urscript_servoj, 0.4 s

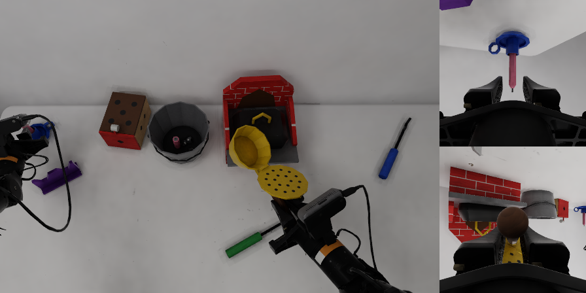R joints 24 92 -21 -9 -43 1, 329 -126 127, 77 46 -43, -53 85 -3, 17. L joints 20 119 -61 -3 -23 0, 503 472 102, 81 31 -49, -36 93 0, 32. Camera 143 -3 776, 44 0 -90, 0 -100 0
servoj([0.4231, 1.6085, -0.3661, -0.1572, -0.7448, 0.0207]) # right
rq_move(211) # right
servoj([0.3575, 2.0851, -1.0734, -0.0499, -0.4049, -0.0054]) # left
rq_move(173) # left

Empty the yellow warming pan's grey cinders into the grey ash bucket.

servoj([0.2603, 1.5608, -0.2387, -0.2163, -0.6855, -0.3092]) # right
rq_move(255) # right
rq_move(174) # left
